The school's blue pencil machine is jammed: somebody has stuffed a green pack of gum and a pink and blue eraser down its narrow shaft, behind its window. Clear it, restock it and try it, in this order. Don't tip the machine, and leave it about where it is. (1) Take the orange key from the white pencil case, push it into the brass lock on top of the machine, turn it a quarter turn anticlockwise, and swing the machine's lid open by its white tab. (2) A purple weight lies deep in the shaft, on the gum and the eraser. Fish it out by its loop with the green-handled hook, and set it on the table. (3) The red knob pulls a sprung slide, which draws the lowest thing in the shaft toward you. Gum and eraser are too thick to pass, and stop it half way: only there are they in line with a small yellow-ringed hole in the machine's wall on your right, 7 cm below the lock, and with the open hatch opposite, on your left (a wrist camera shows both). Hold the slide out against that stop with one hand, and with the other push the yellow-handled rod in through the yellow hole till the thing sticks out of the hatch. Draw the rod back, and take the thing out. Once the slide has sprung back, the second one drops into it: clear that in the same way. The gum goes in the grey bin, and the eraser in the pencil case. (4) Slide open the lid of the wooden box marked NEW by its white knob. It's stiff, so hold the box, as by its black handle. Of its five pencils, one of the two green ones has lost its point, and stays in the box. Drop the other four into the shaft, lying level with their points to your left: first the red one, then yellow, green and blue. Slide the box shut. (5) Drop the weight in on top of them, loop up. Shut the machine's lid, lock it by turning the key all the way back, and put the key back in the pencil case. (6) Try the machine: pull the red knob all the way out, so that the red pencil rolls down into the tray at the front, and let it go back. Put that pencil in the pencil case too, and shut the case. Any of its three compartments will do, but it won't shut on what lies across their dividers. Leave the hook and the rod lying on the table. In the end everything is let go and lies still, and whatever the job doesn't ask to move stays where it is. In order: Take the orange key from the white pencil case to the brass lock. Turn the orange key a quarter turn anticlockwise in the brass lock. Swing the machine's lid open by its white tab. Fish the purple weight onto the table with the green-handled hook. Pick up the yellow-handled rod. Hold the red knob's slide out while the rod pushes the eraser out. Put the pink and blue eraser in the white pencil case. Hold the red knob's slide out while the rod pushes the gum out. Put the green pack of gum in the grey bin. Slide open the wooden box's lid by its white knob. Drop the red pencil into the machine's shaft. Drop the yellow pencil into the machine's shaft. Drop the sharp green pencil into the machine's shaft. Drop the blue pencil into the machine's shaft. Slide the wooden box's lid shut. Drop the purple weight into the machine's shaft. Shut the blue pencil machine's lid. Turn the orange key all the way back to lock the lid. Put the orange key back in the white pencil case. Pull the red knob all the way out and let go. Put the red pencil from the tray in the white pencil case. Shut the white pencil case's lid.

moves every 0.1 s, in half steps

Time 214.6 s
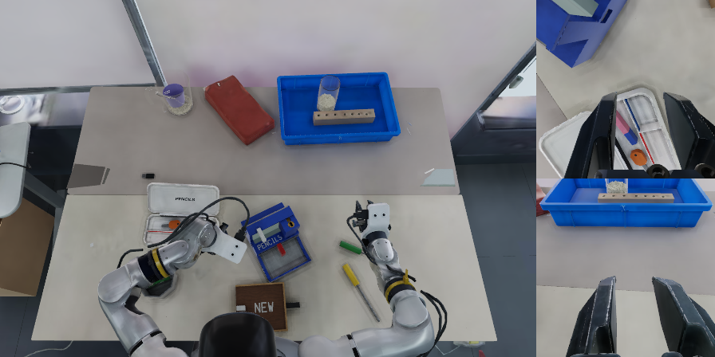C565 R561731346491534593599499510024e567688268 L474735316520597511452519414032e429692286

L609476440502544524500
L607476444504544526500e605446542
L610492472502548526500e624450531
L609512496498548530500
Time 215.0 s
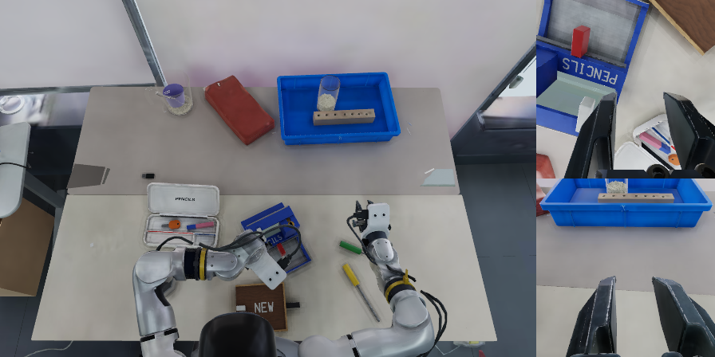C565 R561731346491534593599499510024e567688268 L495732308506599509425510435032e449685293

L601534542498546526500
L589542575500544524500
L549526568503526514500
L508504551506506506500
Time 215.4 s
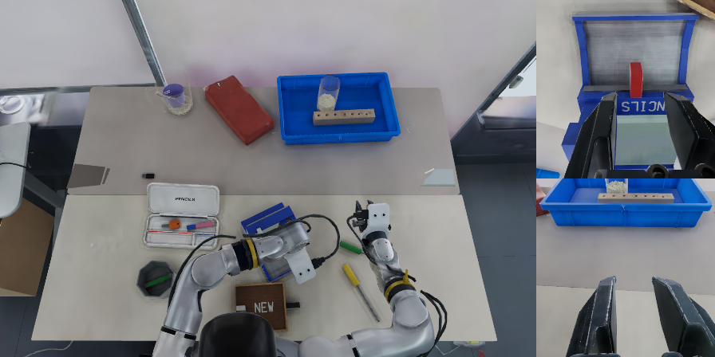C565 R561731346491534593599499510024e567688268 L510739315495600507410499455032e470688292

L490492523
L497494508
L500494506
L500494506
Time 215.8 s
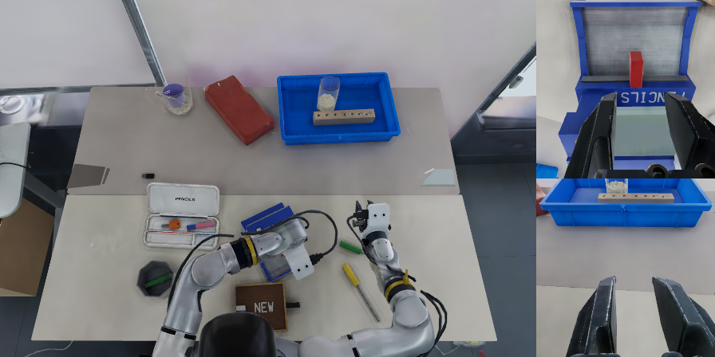C565 R561730346491534593599499510024e567688268 L509738316495599509411499455032e470688292

L500496504
L502496504
L502498502
hold
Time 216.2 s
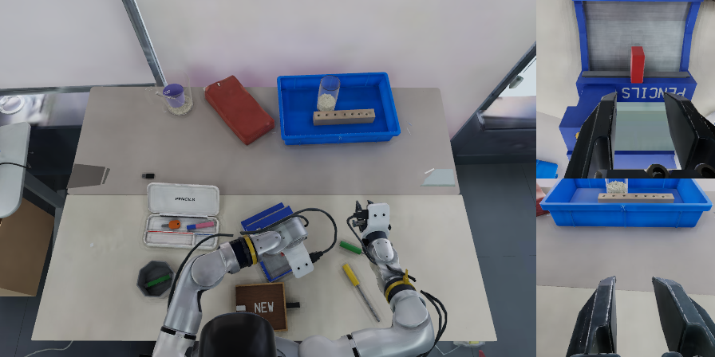C565 R561730346491534593599499510024e567688268 L509738317495599509411500454032e470688292

hold
hold
L500522500504500502500
L498540504510500505500
L494544506510500507500
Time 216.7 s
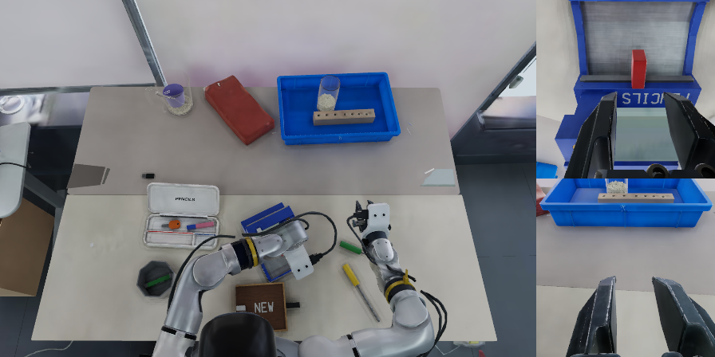C565 R561730346491534593599499510024e567688268 L509741317494599512411500455032e471689292

L496540506510500507500
L496534506508500505500
L496530506506498504500e508500497
L496526504506498504500e508496497
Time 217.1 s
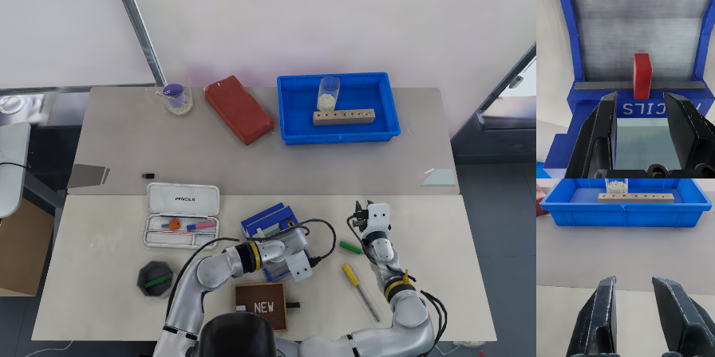C565 R561730346491534593599499510024e567688268 L509746318491598517410500456032e472691292

L496522498
L494522500
L496522500
L498522498
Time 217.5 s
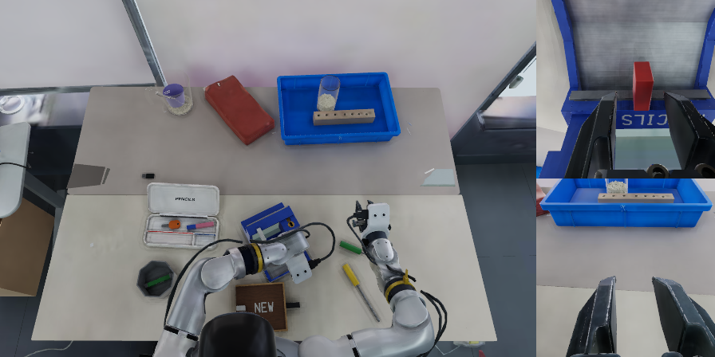C565 R561730346491534593599499510024e567688268 L509750318490598518411499455032e473692291

L498518500
L498512500
L496508500
L496506500
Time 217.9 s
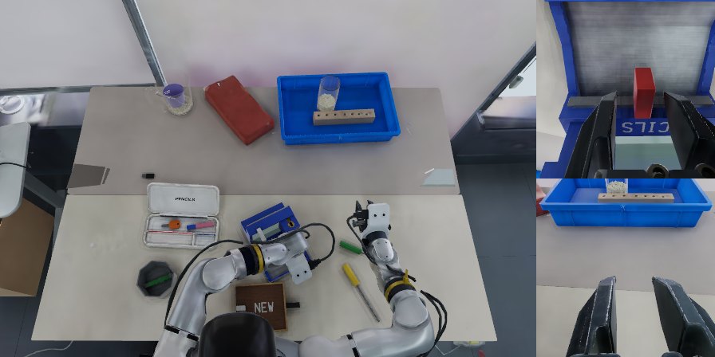C565 R561730346491534593599499510024e567688268 L509751318490598517411499455032e473693291

L496506500
L496504502
L496504500
L498504502
L498502500
hold
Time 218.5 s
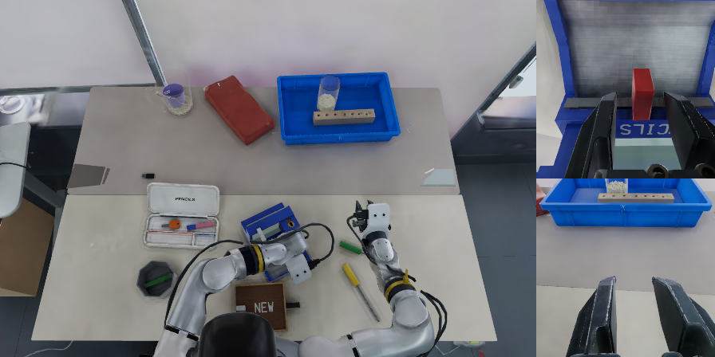C565 R561730346491534593599499510024e567688268 L508752318490598517411499454032e473693291

hold
hold
hold
L500500502502500500469
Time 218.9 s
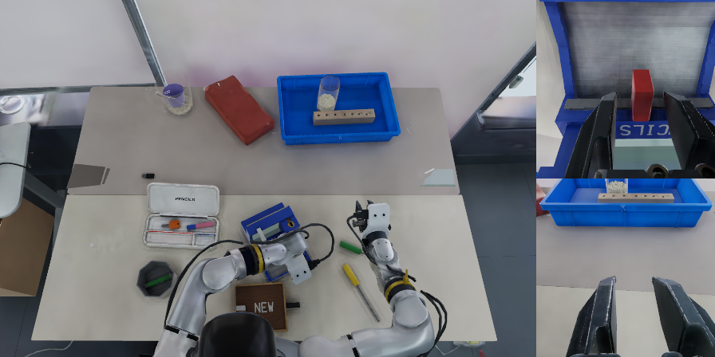C565 R561730346491534593599499510024e567688268 L508752318490598517411499454025e473693291

L500500502502500500469
L500500502500500500482
L498498502500500500490
L505500490500500500490
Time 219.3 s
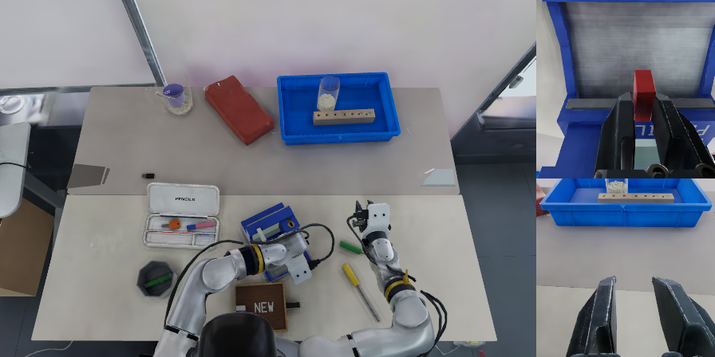C565 R561730346491534593599499510024e567688268 L509752318491598518411500455012e473693291

L512500477500500500490
L516500469
L517500465
L514500471
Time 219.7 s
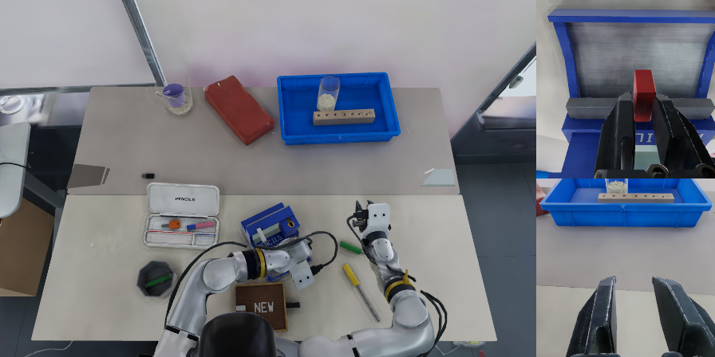C565 R561730346491534593599499510024e567688268 L510752315490598519411500454012e474693291

L514500473
L512500475
L514500473
L512500475e512488495
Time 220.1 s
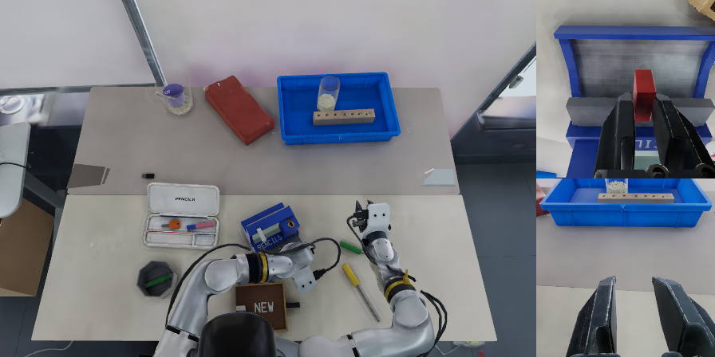C565 R561730346491534593599499510024e567688268 L512752312490598520411500454012e475692291

L512500477e512486495
L512502477
L509500481
L507500484
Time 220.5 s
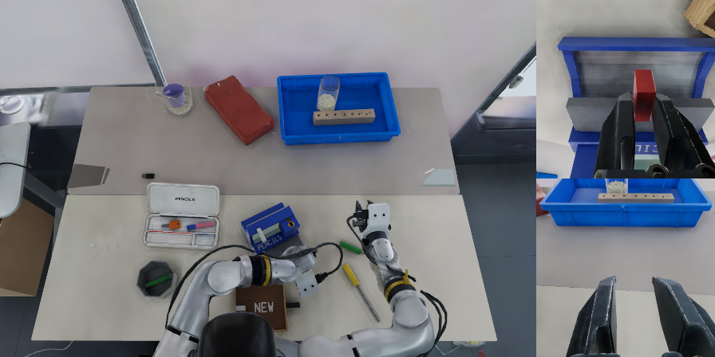C565 R561730346491534593599499510024e567688268 L513752311490598520411500454012e476691290

L507500486
L505500488
L505500490
L505500488
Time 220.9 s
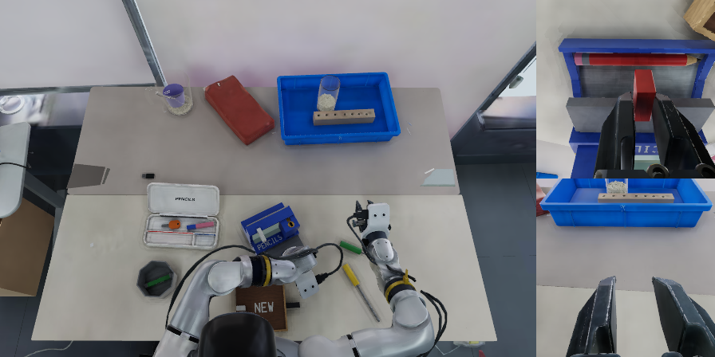C565 R561730346491534593599499510024e567688268 L513752310490598520411500454012e476691290

L505500490
L505500492
L502500494
L502500496
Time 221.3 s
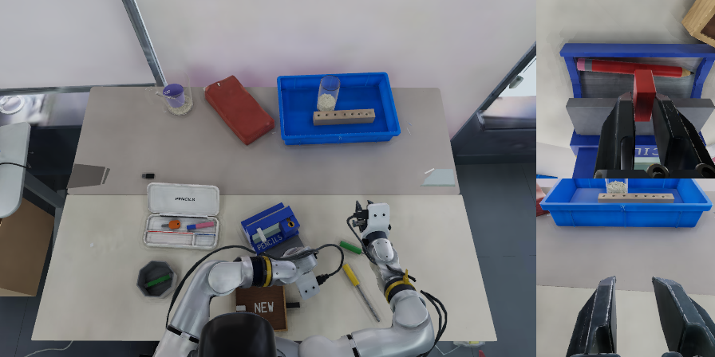C565 R561730346491534593599499510024e567688268 L513752309490598519411500454012e476691290

hold
hold
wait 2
L500500500500500500514
L500500500500500500512
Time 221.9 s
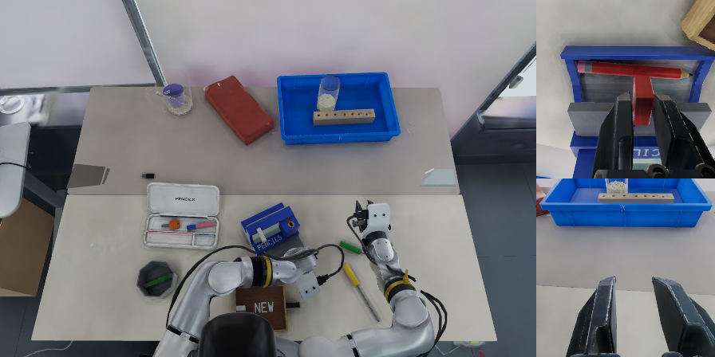C565 R561730346491534593599499510024e567688268 L514752308490598517411499455018e476691290

L500502502502500500509
L497502508
L495502508
L495500508
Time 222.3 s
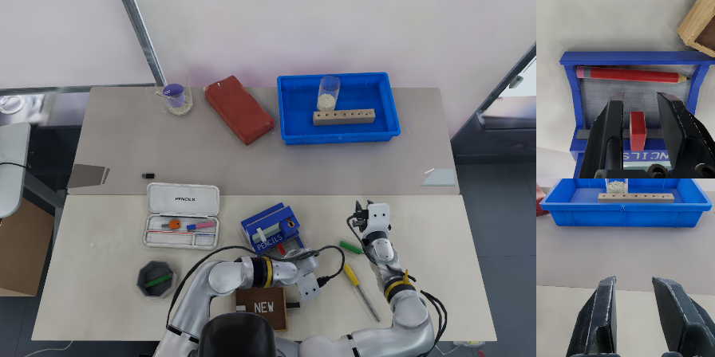C565 R561730346491534593599499510024e567688268 L514752308490598517411499455022e476690290

L498500506
L498500506
L500468502500496498500
L500438496500494496500
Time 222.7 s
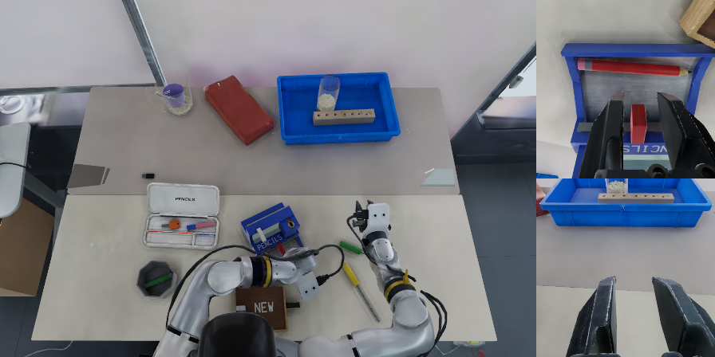C565 R561730346491534593599499510024e567688268 L513749310490598519411500454022e475689290

L497436490495472482500
L493456481488452469500
L487476483487438461500
L489484481487438457500
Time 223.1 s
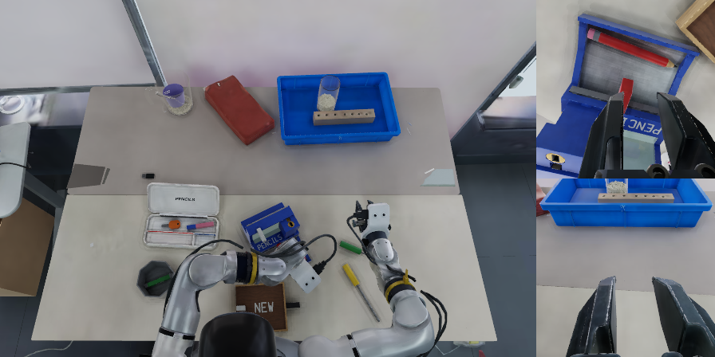C565 R561730346491534593599499510024e567688268 L511742309503599514429512431022e468686292

L485494485489436457500
L485498485489436457500
L485504487489436459500
L489506489491436457500
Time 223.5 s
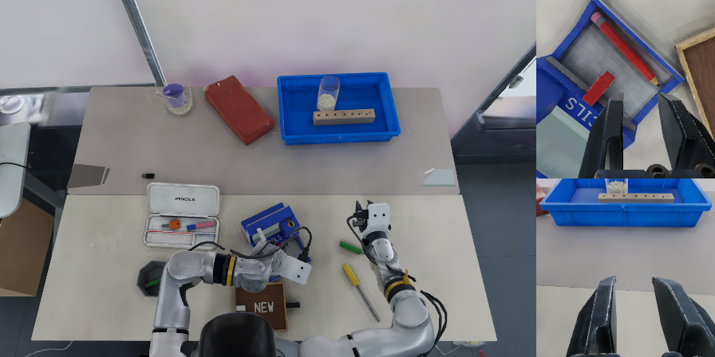C565 R561730346491534593599499510024e567688268 L507744306522597512467519408022e458695294

L490510493491436457500
L494508496493436457500
L496506502495436458500
L497510488489440457500
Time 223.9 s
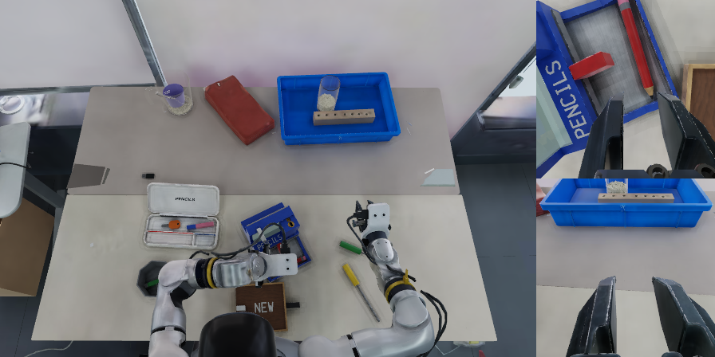C565 R561730346491534593599499510024e567688268 L505748307538590522511520403022e451710291

L497516486487440455500
L499512490489440455500
L502498498496462470500
L510484499501486482500e491512489
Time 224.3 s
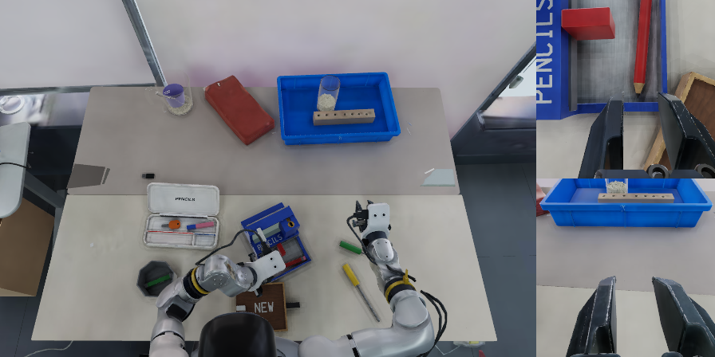C565 R561730346491534593599499510024e567688268 L503752306546583531545509411022e447724282

L512482501505500492500e493490508
L513490489500504496500
L513494487498504496500
L513494487498506496500
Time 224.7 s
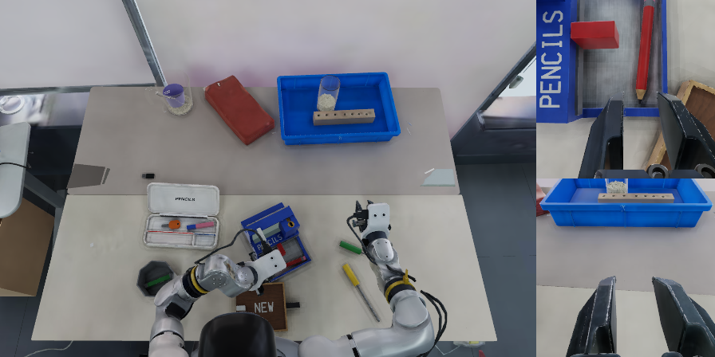C565 R561730346491534593599499510024e567688268 L504751306547582533545509411022e447723283

L507496492
L504496496
hold
hold
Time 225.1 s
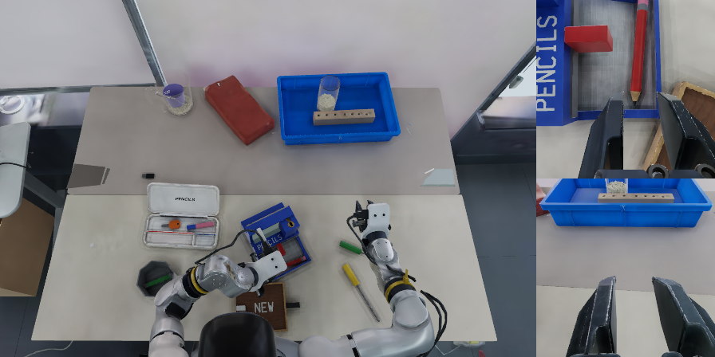C565 R561730346491534593599499510024e567688268 L504751305549581532544508411022e447723283

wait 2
L510514507500508500494
L517526511500516500494
L515526517504514500500
L513526515502508500500
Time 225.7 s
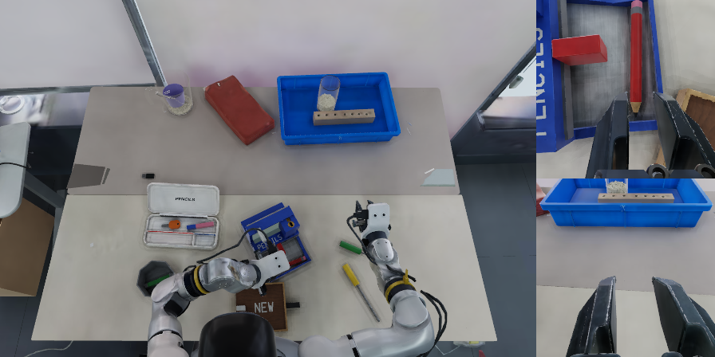C565 R561730346491534593599499510024e567688268 L507754306551581527537508407017e446720285

L513524513e497484510
L511522515e499486510
L507518511
L508518503
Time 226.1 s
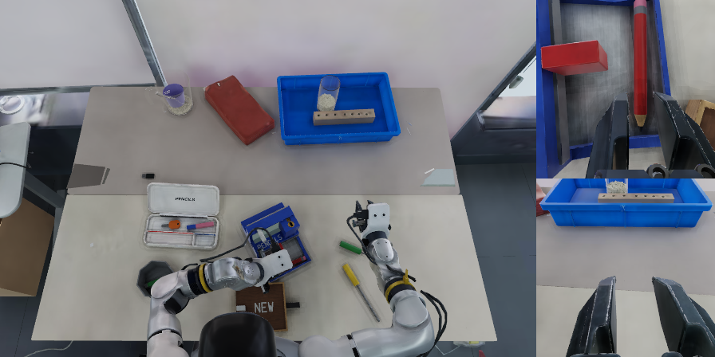C565 R561730346491534593599499510024e567688268 L509757308551582527536508407017e446719286

L508514507
L505510508
L505510508
L507510509
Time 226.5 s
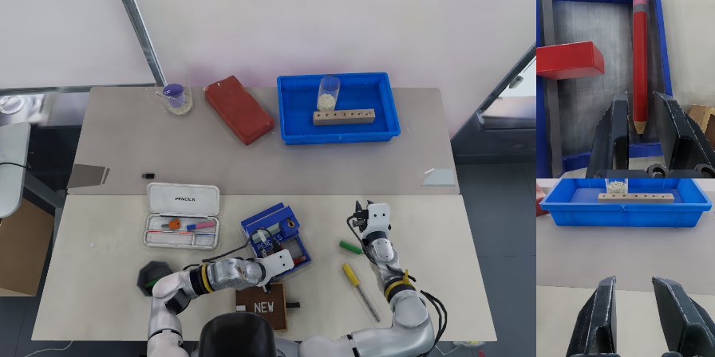C565 R561730346491534593599499510024e567688268 L510759308551582527536508407017e446719286

L505508508
L504504506
hold
hold
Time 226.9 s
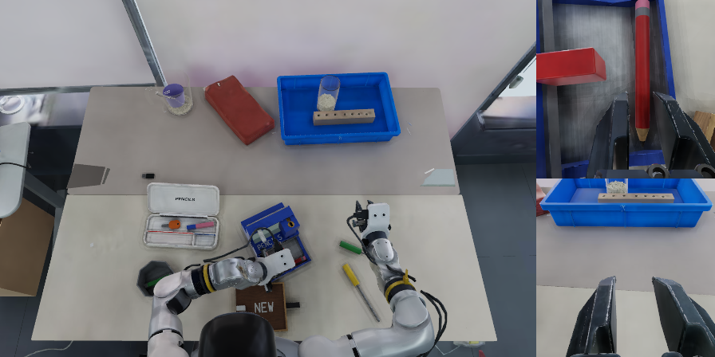C565 R561730346491534593599499510024e567688268 L510760309551581528537508407017e447719286

hold
L500502502500500502484
L498502502500500502484
L498500502500500500492
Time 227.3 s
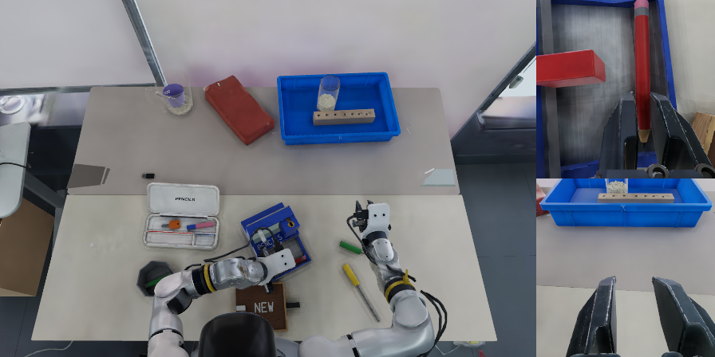C565 R561730346491534593599499510024e567688268 L511760309551581527536508407009e447719286

L498500502500500500492
L500500500500500500492
hold
hold
L498476500
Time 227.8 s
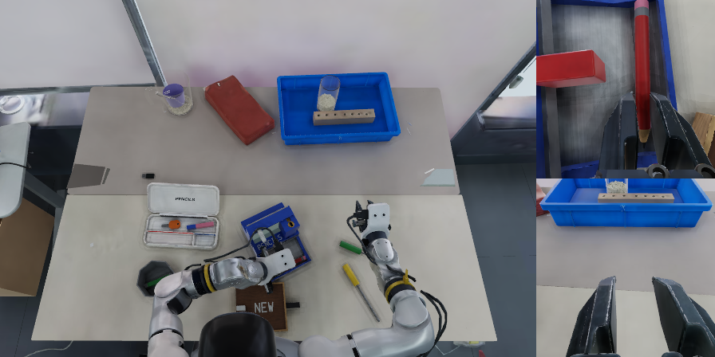C565 R561730346491534593599499510024e567688268 L510760309551582527536508407009e447719286

L498452498
L477436480500504502492
L453440464500508504492
L435452453500512504492
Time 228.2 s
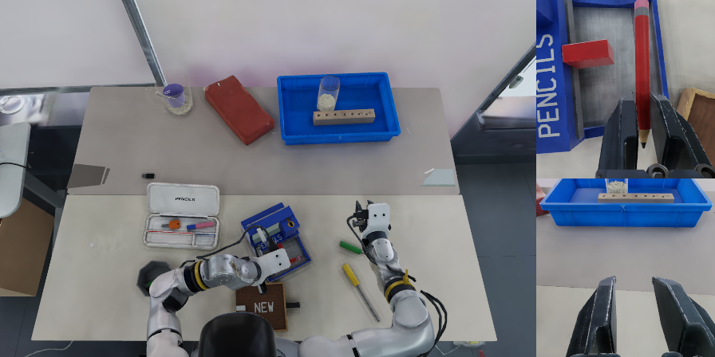C565 R561730346491534593599499510024e567688268 L505751306549583527535510407009e444716286

L431466453500512506492e434470493
L439474453500510504492e434460491
L436482465498512506492
L438486471496514504492
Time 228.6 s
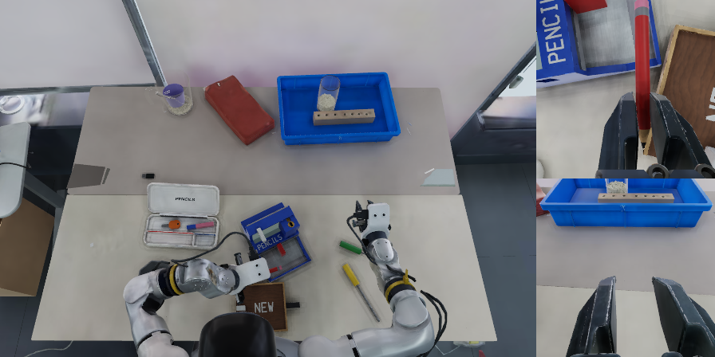C565 R561730346491534593599499510024e567688268 L492747300547585524528511405009e432710284

L434486491500512506492
L431492515504510506492e436450465
L432496527504510506492e439444459
L435498533504510504492
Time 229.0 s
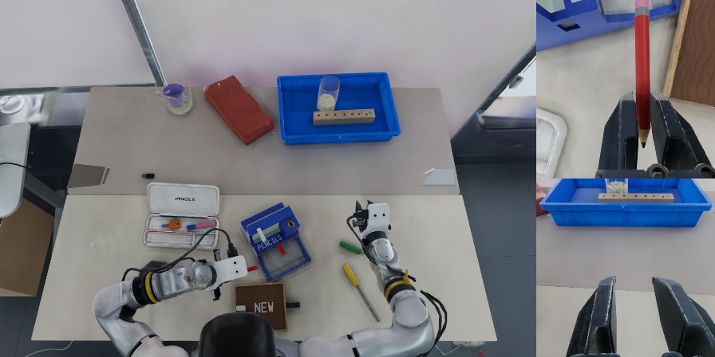C565 R561730346491534593599499510024e567688268 L478746302543588521524512404009e421702278

L441502532502512504492
L435502539504512504492
L433502543506508506492
L430502545506508506492
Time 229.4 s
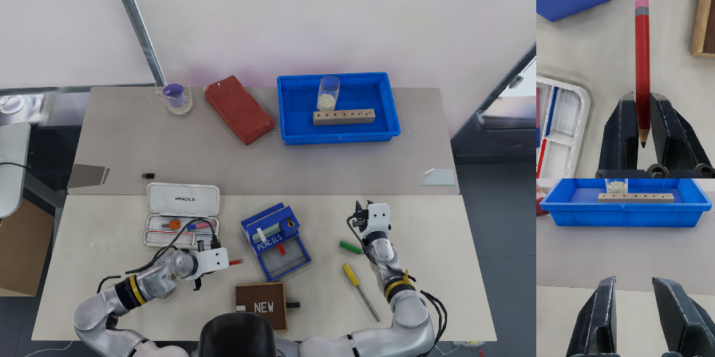C565 R561730346491534593599499510024e567688268 L467747308542589519517512402009e416697272

L430502545504510506492
L426502547503508508492
L424502544503508508492
L422502544503508508492
